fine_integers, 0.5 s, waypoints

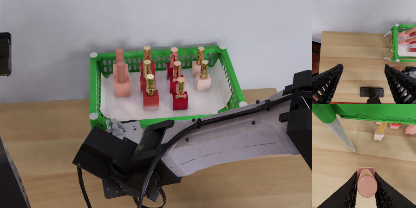R 222 83 70, 60 12 -79, 16 -99 -2, 32. L 283 312 298, 48 0 -88, 3 -100 1, 94. Camera -250 64 742, 70 -6 -71, -8 -100 0
22232,8341,7011,-28932,-2255,-9892,3167,28324,31172,29837,30424,428,7702,9386

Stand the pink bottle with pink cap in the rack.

22745,6056,14491,-30465,-1531,-10112,2560,28351,31143,30019,30285,192,7640,9400
